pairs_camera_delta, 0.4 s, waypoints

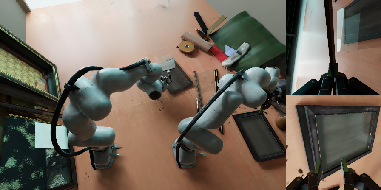R 910 116 1142, 8 88 48, 17 46 -87, 45. L 101 -178 1138, 9 -54 84, 32 81 49, 6. Camera 1168, 2 -48 -88

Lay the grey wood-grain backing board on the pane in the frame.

R: position x=-100 y=-74 z=+62 rotation rx=+9.6 ry=-14.0 rz=+4.9 grip=+1 | L: position x=+0 y=+0 z=+0 rotation rx=-0.1 ry=+0.0 rz=+0.0 grip=-6
